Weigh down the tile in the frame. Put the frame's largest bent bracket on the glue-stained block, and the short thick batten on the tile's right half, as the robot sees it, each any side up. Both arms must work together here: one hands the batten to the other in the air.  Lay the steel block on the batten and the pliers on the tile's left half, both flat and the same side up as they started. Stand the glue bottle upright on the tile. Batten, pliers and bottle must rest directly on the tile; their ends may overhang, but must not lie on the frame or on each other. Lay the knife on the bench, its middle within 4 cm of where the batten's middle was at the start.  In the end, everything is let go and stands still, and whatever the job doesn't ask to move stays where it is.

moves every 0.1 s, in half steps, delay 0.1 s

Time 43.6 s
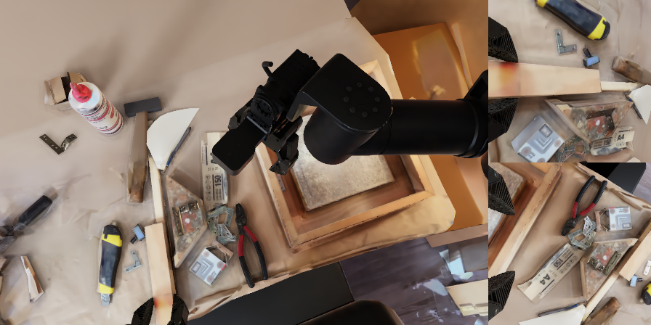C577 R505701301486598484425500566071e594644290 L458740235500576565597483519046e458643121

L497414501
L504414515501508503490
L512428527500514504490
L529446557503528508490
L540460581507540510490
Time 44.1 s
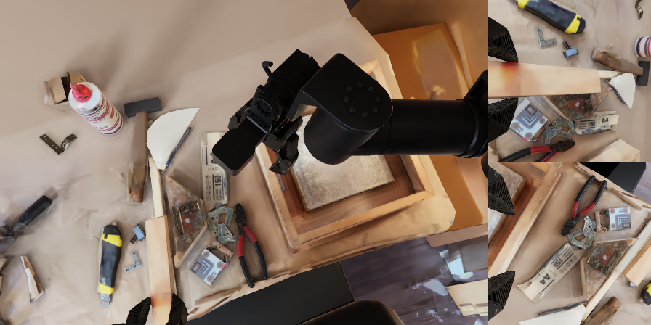C577 R505701301486598485425500566071e594644290 L461723237504577564598485512046e454640121

L553464607508552512490
L562466622510558513490
L561458634513558515490e395618685
L559464627511556514490
L548466618511550514490
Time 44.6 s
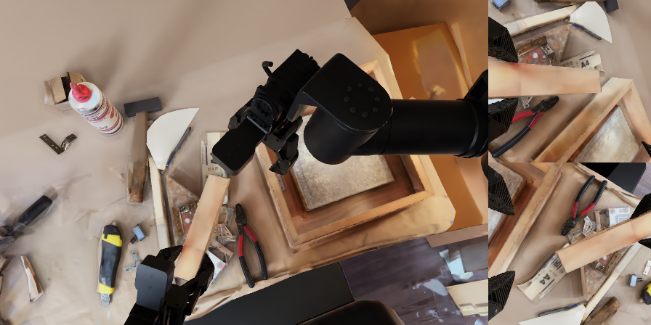C577 R505701301486598484425500566071e594644290 L477717261527577558594493466046e432665151

L546468604510544511490
L537474580507536510490e448494641
L526480564505528509490e455480616
L512486547506518507490
L510490531505512504490
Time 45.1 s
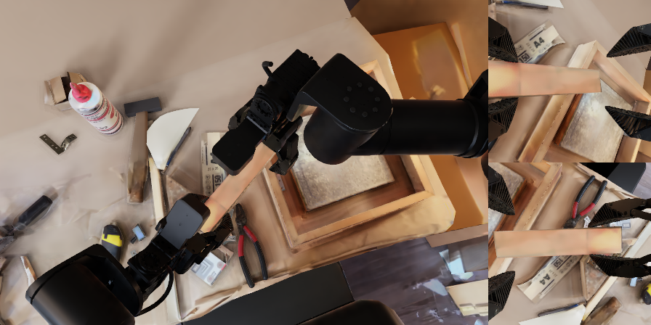C577 R505701301486598484425500566071e594644290 L488713280540577551578502437046e419670186

L502496514501506503490
L501496507
L498496504
L501496503
L501498503
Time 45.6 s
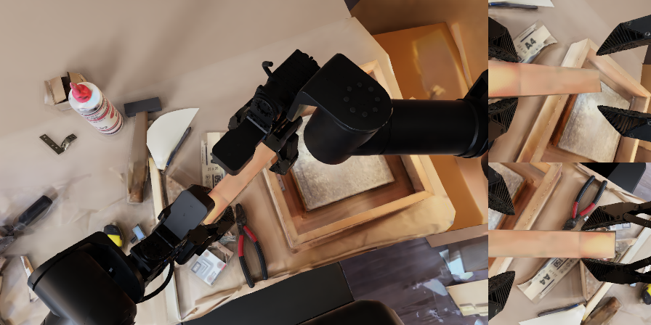C577 R505701301486598484425500566071e594644290 L489712282540577550575503434046e417668191

L501498503
hold
R498514499500502500500
R496530498
R496548494499504497500
R493556490e493510497
R493546490e494504499
R498528495
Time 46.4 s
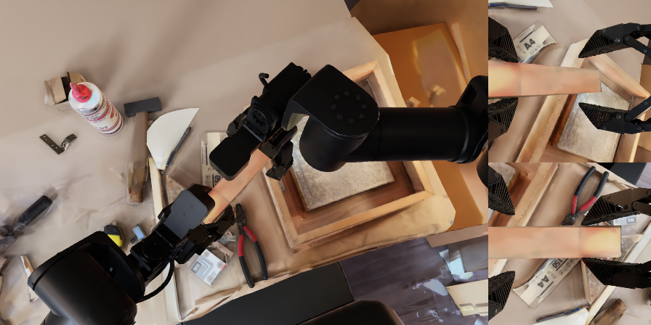C577 R504711300486598485426500568071e593646289 L489712283540577550575503434046e417668191

R496512498500500500460
R497506497500500500460
R499502497500500500460
R498500499500500500460
R498500499500500500460
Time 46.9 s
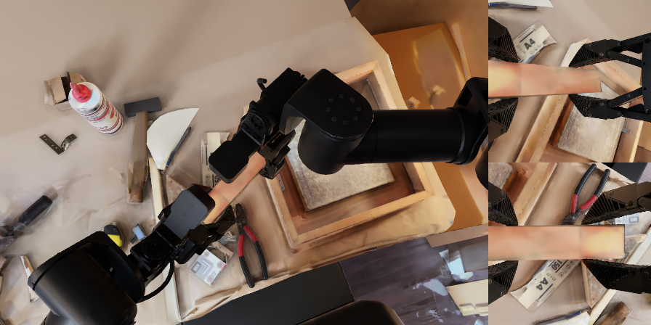C577 R503713300486598485426500568044e593646289 L489712282540577550575503434046e417668191

R498500499500500500460
R498500499500500500460
hold
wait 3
L500498500500500500527
L500498500500500500527
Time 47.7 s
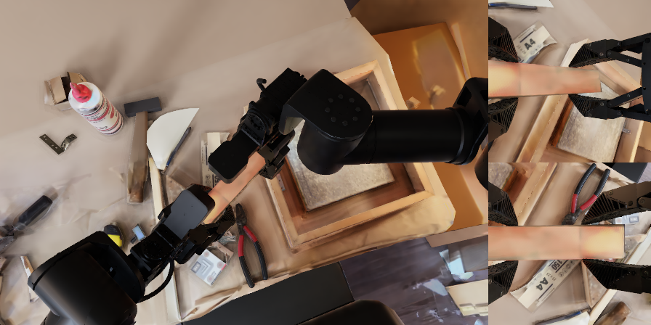C577 R503713300486598485426500568044e593646289 L489712282540577550575504434046e417668191

L500498500500500500524
L496498500500500500511
L491488491e478480499
L485478485e471474496
L470464480
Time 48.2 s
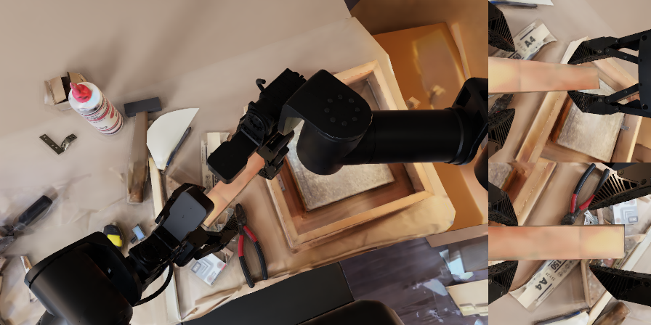C577 R503713299486598485426500568044e593646289 L489710281541576549575502434072e415666190

Re504488506 L465454471
R515502507499494502490e517482506 L451478472502500501473
R528500517502486501490 L442504478502502501473e433410439
R560506531502472501490 L418538468498506499479e426372421
R582508541500458500490 L396558463496508498492
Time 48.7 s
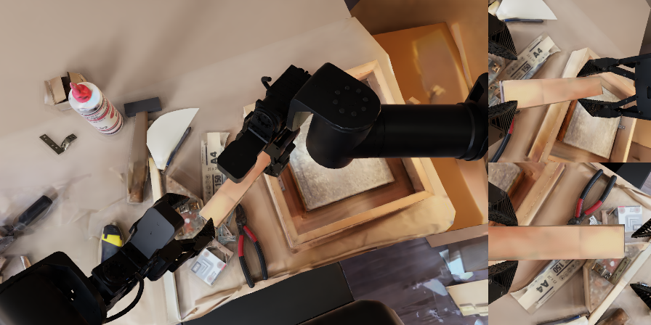C577 R507713300487598483420499560044e597643289 L478704276543574551574504432050e405652181

R611512560501450498490 L381576453494508499500
R621510567502444501490 L379578453494510499500
R631512569500442500490 L385576453494508499500
R631512569500442500490 L390570457494506499500
R622510565500444500490 L413556465496506500500
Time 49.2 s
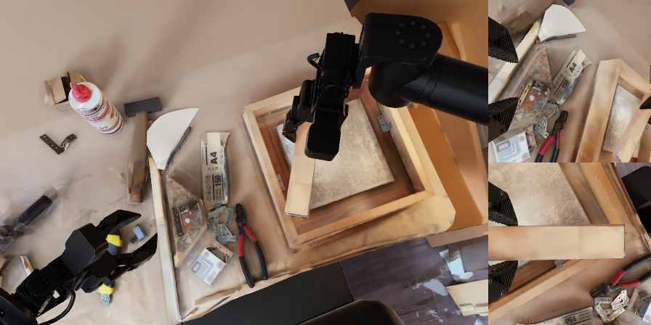C577 R534716313496598479401498512044e608635288 L452717269550572547567502426046e394622172

R615508562502446501490 L427546472496504500500
R588508552501456503490e472500514 L454530480
R567508541499466502490e465506515 L468522488498502499500
R535526524499480502490 L488512492
R518544514499490502490 L495506498
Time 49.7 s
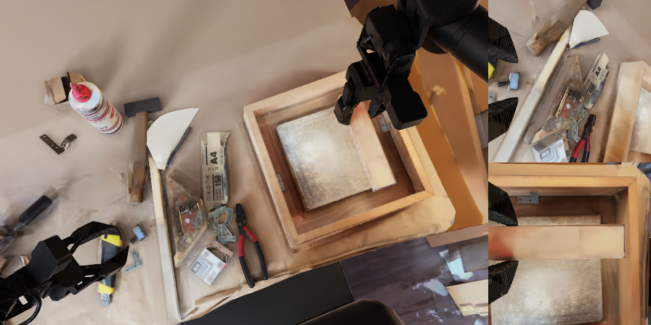C577 R558719324504598480404498471044e604634290 L439725264552573544564500423046e394620172

R501550503498494504490
R495550498
R489536495
R490526493
R493512497
